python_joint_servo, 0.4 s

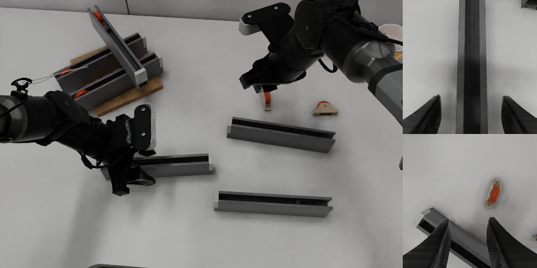R joints 23 120 -98 5 58 -10, 439 -100 127, 24 21 -95, 53 -85 -5, 31. L joints -19 107 -50 -55 33 109, 294 103 32, 7 -51 -86, -99 -17 2, 52. Camera 25 -23 687, 47 5 -88, 10 -100 0
right.servo_j([0.396, 2.093, -1.716, 0.089, 1.005, -0.174])
right.gripper.move(0.031)
left.servo_j([-0.329, 1.870, -0.868, -0.966, 0.572, 1.899])
left.gripper.move(0.052)

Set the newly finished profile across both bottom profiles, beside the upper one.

right.servo_j([0.390, 2.208, -1.820, -0.037, 1.049, 0.118])
right.gripper.move(0.030)
left.servo_j([-0.328, 1.876, -0.874, -0.966, 0.569, 1.903])
